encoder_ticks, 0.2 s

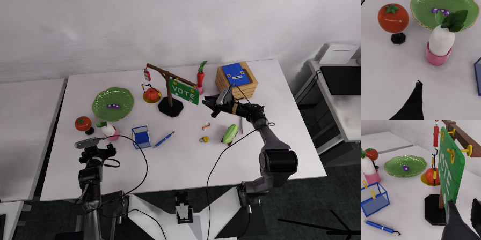R joints -4 88 -55 -88 -57 65, 380 -137 258, 54 80 -26, 83 -56 -1, 20. L joints 11 35 -32 4 42 -6, 208 342 204, 73 17 -66, 22 -98 -1, 76. Camera -148 1 1034, 49 -1 -87, -7 -100 -3
1997,3047,1425,1043,1403,2787,20,2174,2442,1689,2099,2523,1985,76

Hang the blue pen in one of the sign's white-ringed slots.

1997,3047,1425,1043,1403,2787,19,2174,2442,1689,2099,2523,1985,73
